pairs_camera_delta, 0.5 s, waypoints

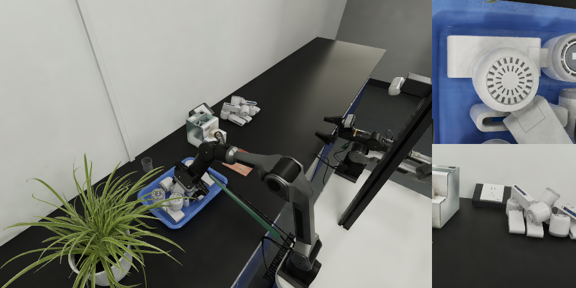R 498 -82 1121, -82 -34 45, 56 -65 52, 97. L -120 172 905, -47 69 54, -70 -67 25, 81. Camera 842, 0 -77 -64

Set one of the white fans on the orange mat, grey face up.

L: position x=-35 y=+43 z=+31 rotation rx=-1.2 ry=+2.2 rz=-2.6 grip=-1
